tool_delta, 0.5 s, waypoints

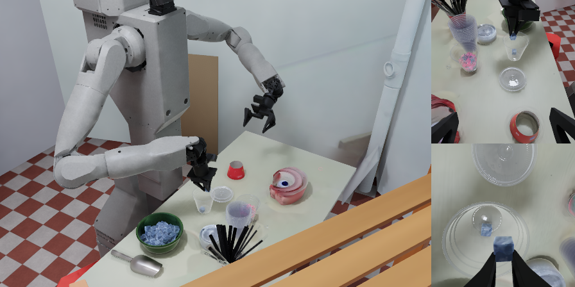R -36 1055 1224, 18 98 7, 90 -14 -40, 15. L 165 920 1466, -47 51 -72, -84 0 55, 89. Camera 1175, 0 56 83, 100 0 0

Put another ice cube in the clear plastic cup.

R498488553502501500497 L500500500500500500501
